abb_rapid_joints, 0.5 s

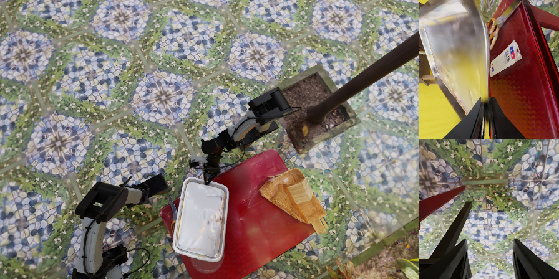R joints -42 88 65 -68 0 -40, 190 -484 116, -1 1 -100, -4 -100 -1, 49. L joints -91 88 22 36 -41 55, 105 -34 101, 64 -67 -37, -44 8 -90, 8. Camera 141 -37 1116, -19 10 -98, 47 88 0
T_ROB_R: MoveAbsJ [-42.2,88.2,65.4,-67.9,0.0,-40.1], vmax, fine, tool0;
T_ROB_R: g_MoveTo 49.3;
T_ROB_L: MoveAbsJ [-90.9,87.6,22.5,35.9,-41.0,54.8], vmax, fine, tool0;
T_ROB_L: g_MoveTo 8.3;

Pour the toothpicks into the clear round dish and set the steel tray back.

T_ROB_R: g_MoveTo 49.0;
T_ROB_L: MoveAbsJ [-91.9,95.2,19.0,60.4,-42.9,54.2], vmax, fine, tool0;
T_ROB_L: g_MoveTo 0.0;
